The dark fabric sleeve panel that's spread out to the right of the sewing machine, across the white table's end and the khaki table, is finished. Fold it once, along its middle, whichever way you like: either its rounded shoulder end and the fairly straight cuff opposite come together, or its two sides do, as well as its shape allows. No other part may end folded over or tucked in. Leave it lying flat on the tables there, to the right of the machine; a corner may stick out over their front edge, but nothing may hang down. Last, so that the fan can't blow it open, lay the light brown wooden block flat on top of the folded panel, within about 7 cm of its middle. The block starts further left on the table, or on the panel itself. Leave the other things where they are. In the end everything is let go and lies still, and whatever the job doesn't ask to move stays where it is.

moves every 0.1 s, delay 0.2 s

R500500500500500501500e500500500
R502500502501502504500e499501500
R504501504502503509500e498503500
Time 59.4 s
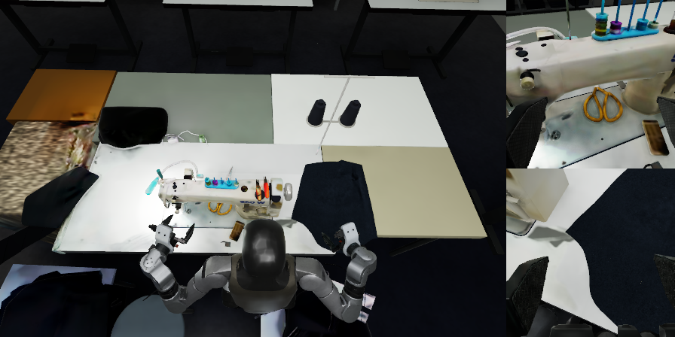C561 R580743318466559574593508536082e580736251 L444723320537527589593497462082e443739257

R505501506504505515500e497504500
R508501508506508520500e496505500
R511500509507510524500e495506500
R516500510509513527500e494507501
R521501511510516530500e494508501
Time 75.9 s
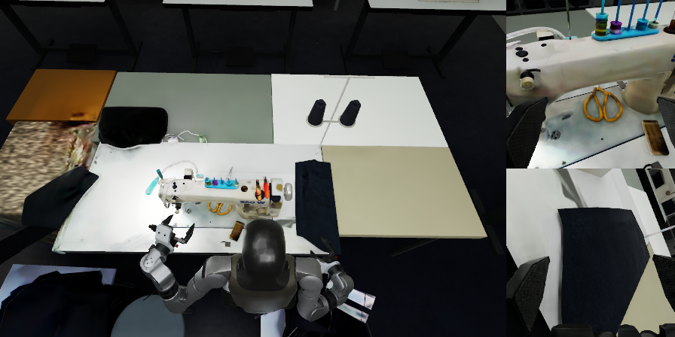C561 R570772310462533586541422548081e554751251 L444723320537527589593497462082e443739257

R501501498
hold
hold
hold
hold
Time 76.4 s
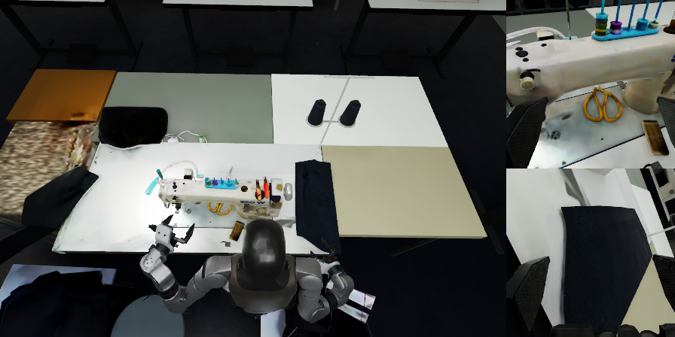C561 R570772309463535586540423549081e554751250 L444723320537527589593497462082e443739257

R497500504496500498500
R492501508492499496500
R489502511488499494500
R492502508491499495500
R492501509490499495500
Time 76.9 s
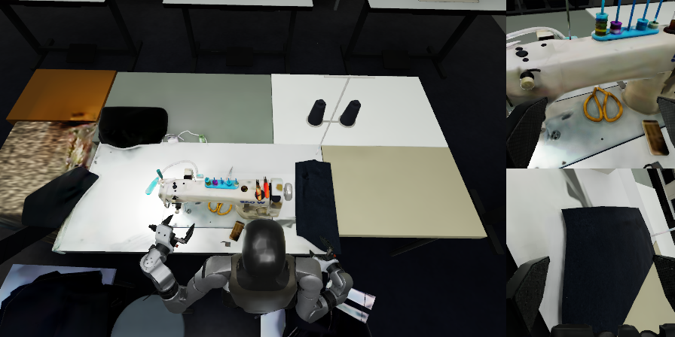C561 R568772312464542583538425554081e552751251 L444723320537527589593497462082e443739257

R490501510489498495500
R488501512488498494500e498500499
R491501509491499495500e502498496
R491502509491499495500
R489501512490499495500
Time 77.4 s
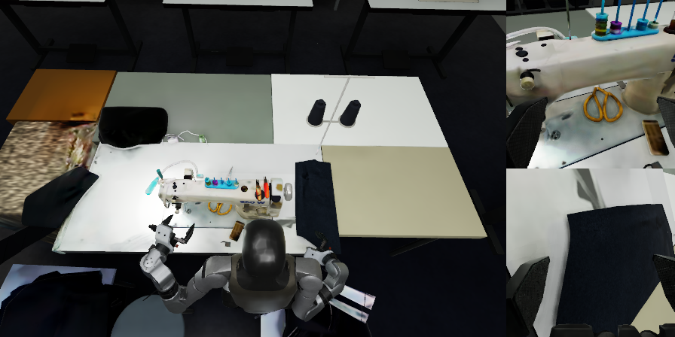C561 R565773315466556576532431565081e550752252 L444723320537527589593497462082e443739257

R488501512488498494500
R490501508491499496500e507500502
R490502508491499496495e511499501
R488502510490498496495
R486500513489498495500
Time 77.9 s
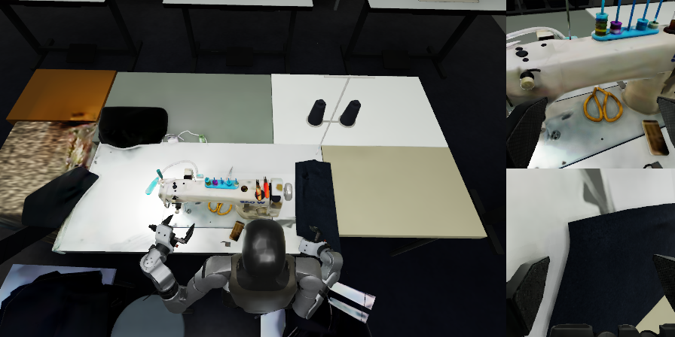C561 R562774319471571564525441576079e551753254 L444723320537527589593497462082e443739257

R490501508491499496500
R489502504492497495500e513500505
R486502502492494494500e516499504
R481501504492492494500
R484501503494495497500
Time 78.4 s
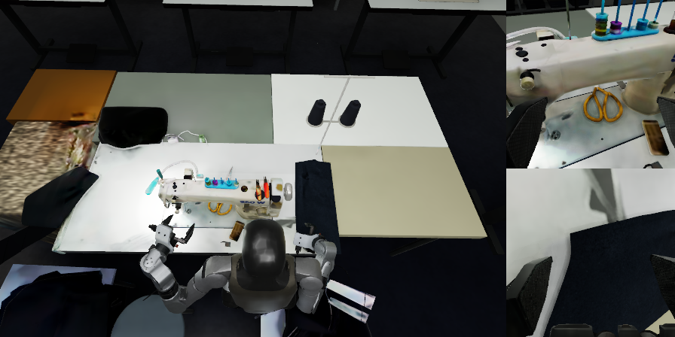C561 R558774322474581553518450585076e555754257 L444723320537527589593497462082e443739257

R486501500495494496500e511499506
R485501498496492495500e515497504
R482501498496490495500
R481501499497491496500
R482501498496491495500
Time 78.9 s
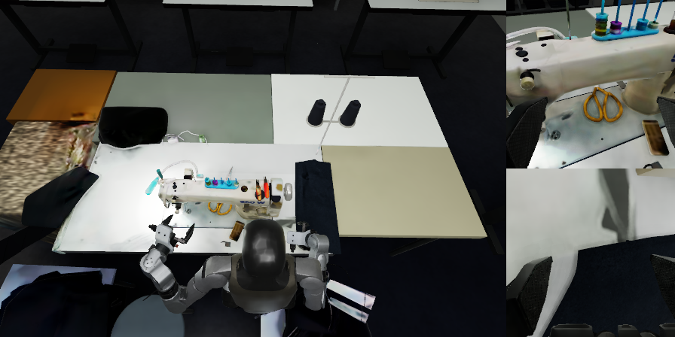C561 R551775322474586543506457590076e562753261 L444723320537527589593497462082e443739257

R482500498496490495500e526494514
R481500498495490495500
R481501498496492497500
R481501497496492497500
R482502496496491496500e524488532
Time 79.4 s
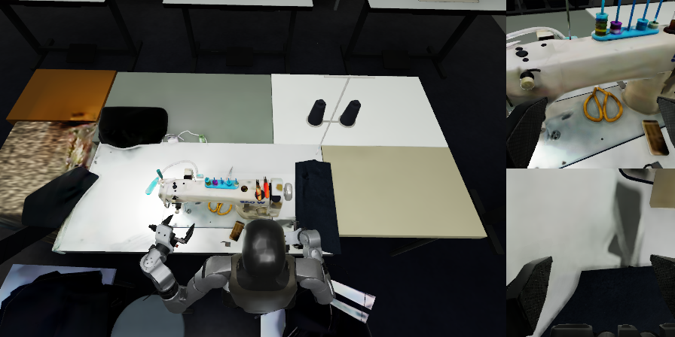C561 R545775322475591534491463592076e569751266 L444723320537527589593497462082e443739257

R482501497495491494500
R482503496495492496500
R482503495495493496500
R485503495495492496500
R486503496495492494500
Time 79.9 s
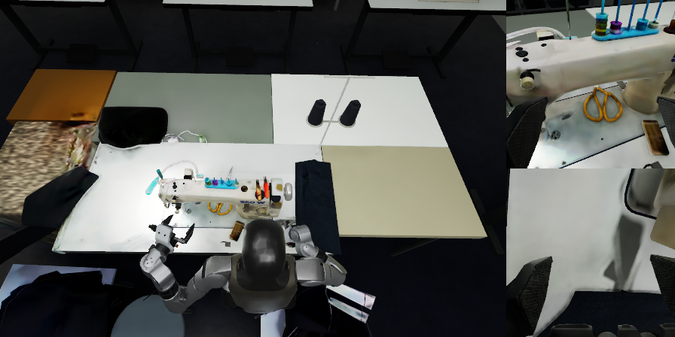C561 R536775321477594524474470592076e578746283 L444723320537527589593497462082e443739257

R485504494494492495500e496485540
R487505495495492494500
R487505495495492495500
R486503498497492495500
R485502499497492495500
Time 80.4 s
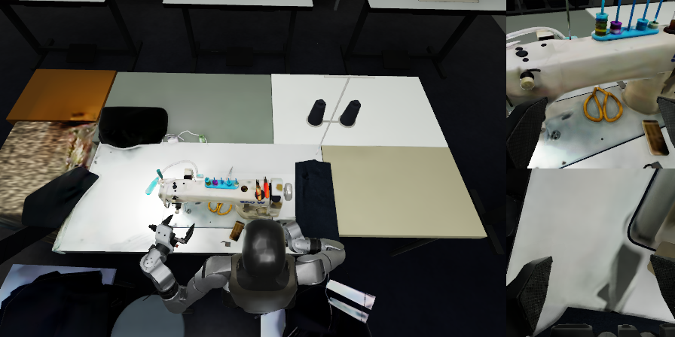C561 R530776319481597516460478589076e577740298 L444723320537527589593497462082e443739257

R490502500498495496500
R491502501499495496500
R489500503500493496500
R485499505501491496500
R485500504500491496500
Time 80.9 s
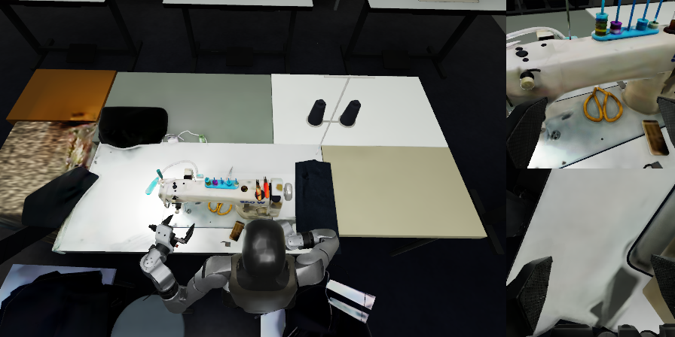C561 R524777318485598510449484584076e571737307 L444723320537527589593497462082e443739257

R488499505500494497500e485488518
R488499505501494497500e484486518
R487499504500493496500
R484500504500492496500
R484499507501492496500
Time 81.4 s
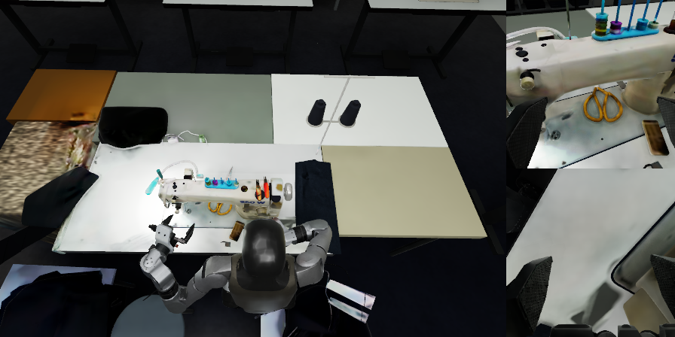C561 R518777318488599505438489578076e564734314 L444723320537527589593497462082e443739257

R487498507502493497500
R487497507502493497500e484484513
R485497508502493497500e482482514
R483498506500492497500
R483499505500493497500
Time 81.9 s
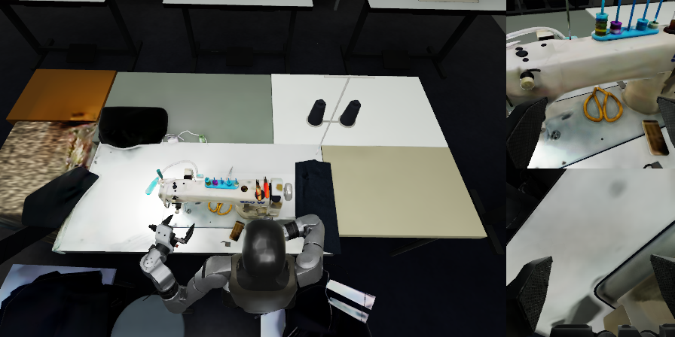C561 R512777318493600503428493569076e557731318 L444723320537527589593497462082e443739257

R485497507501493498500
R483496510502494499504e482484508
R483496510502494499500e482482508
R481496509502494499500
R481498507501494499500
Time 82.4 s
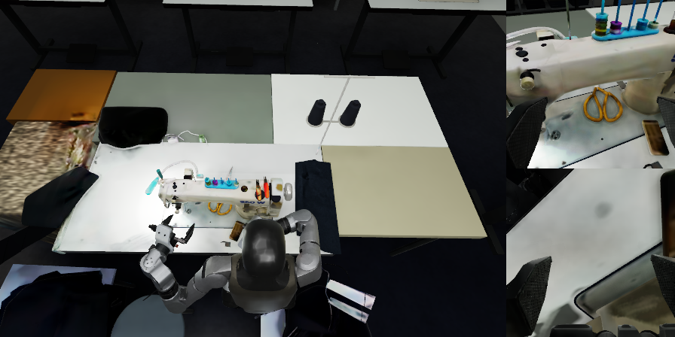C561 R506778319496600501421497562078e550728321 L444723320537527589593497462082e443739257

R481497510502495499500
R482496511503495499500
R484495511503496499500e484485503
R486495510503496500500e485484503
R486495509502497500500
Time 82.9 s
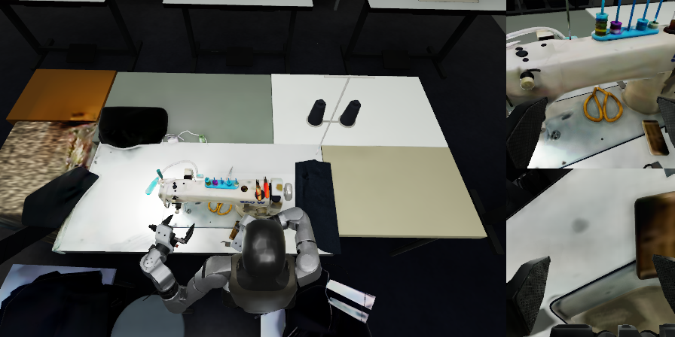C561 R499778319499600500415500553080e542724322 L444723320537527589593497462082e443739257

R486496507502497500500
R486495509503497500500
R488495510503498501500
R489495510503498501500
R489494509502498501500
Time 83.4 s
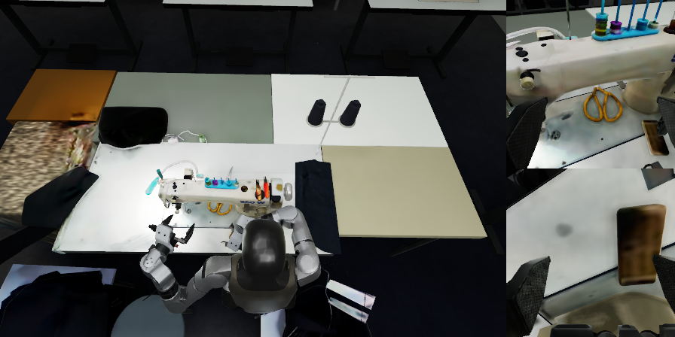C561 R495779320501600500412501548080e537722322 L444723320537527589593497462082e443739257

R489494509503498501500
R490494509e490489500
R490494509503499501500e491488500
R491494508
R491495507502499500500
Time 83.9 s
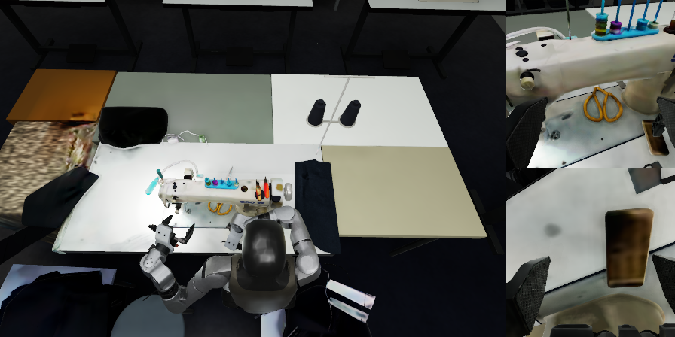C561 R492778321501600500411501545080e534721322 L444723320537527589593497462082e443739257

R490494508502499501500
R490494508503498501500
R491494509503499501500
R491494509503499500500
R491494509503499500500
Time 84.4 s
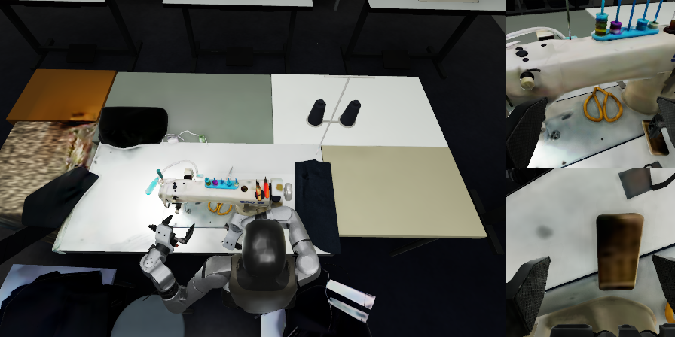C561 R490779321501600499410502543080e532719321 L444723320537527589593497462082e443739257

R491494509503498500500
R493494508
R495494508
R496494508
R496494507
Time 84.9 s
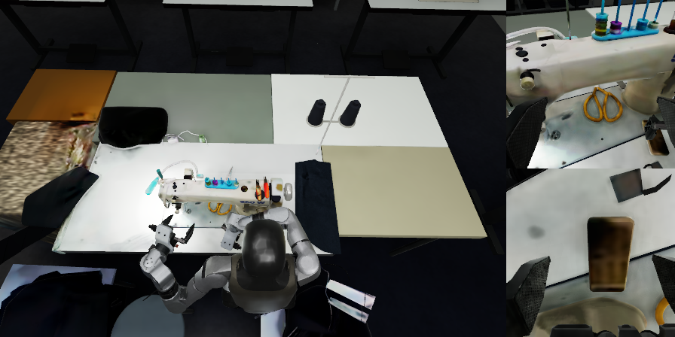C561 R488779322502600499409503540080e530719321 L444723320537527589593497462082e443739257

R496494507
R496494507
R496495506
R497496503
R498498501
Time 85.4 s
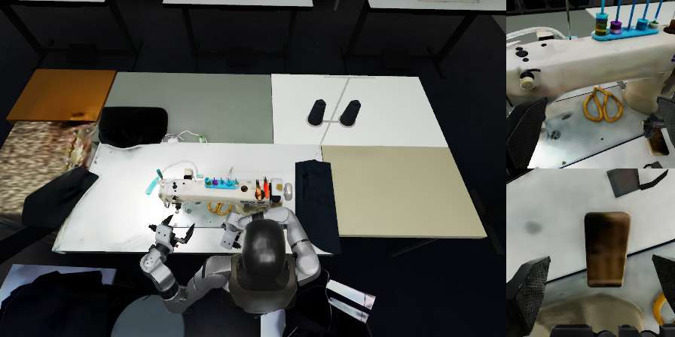C561 R487778323502600501409502541080e530719321 L444723320537527589593497462082e443739257

hold
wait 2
R500505503500499501492
R500511506500498500492
R501515508500497500495
R502516509
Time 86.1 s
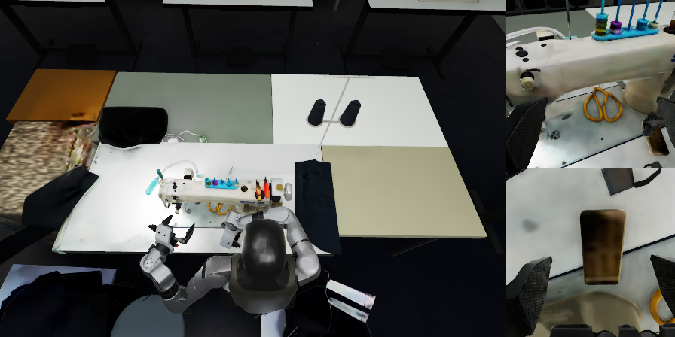C561 R487779323501600501408501540073e529719321 L444723320537527589593497462082e443739257

R502517507500498500493
R502518506500498500493
R503514505
R502512504501499500495
R502511502
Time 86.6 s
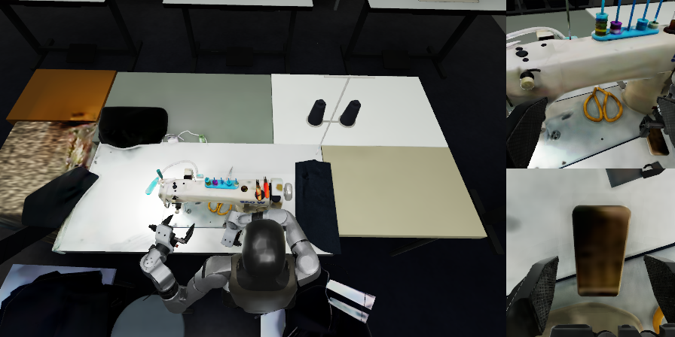C561 R487785326501600500407501538066e529722320 L444723320537527589593497462082e443739257

R501510501501500499492
R502509500501500499494
R502507501501500499460
R503506500500500500463
R504504500500500499476
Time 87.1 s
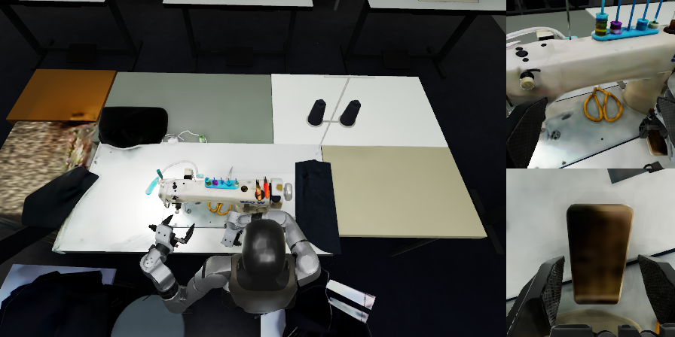C561 R487787327501600502407501538044e528723319 L444723320537527589593497462082e443739257

R503504499500500499479
R503504498499500499479
R503504498499500499479
R503499498
R503494497
R510482488
R517472479
R514479480
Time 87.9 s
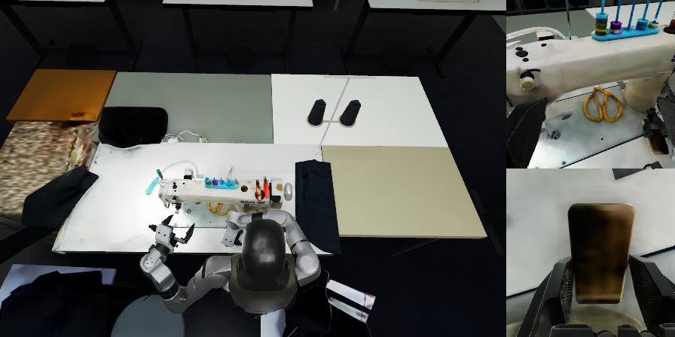C561 R488785327502600502407501538041e530722320 L444723320537527589593497462082e443739257

R506491485
R501499494
R500500498
hold
hold
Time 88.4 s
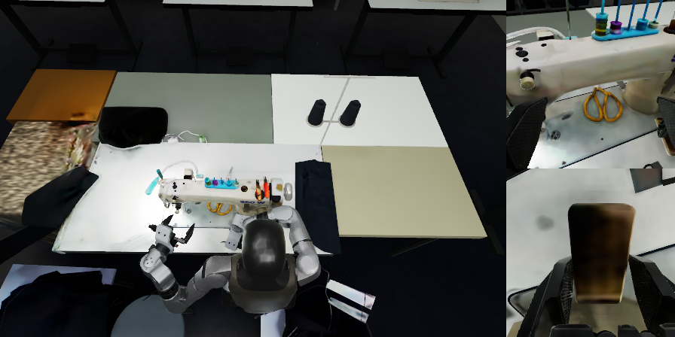C561 R491780322502600502407501538041e534719322 L444723320537527589593497462082e443739257

hold
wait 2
R506500499
R512500499500501500490
R517500498
R518501497
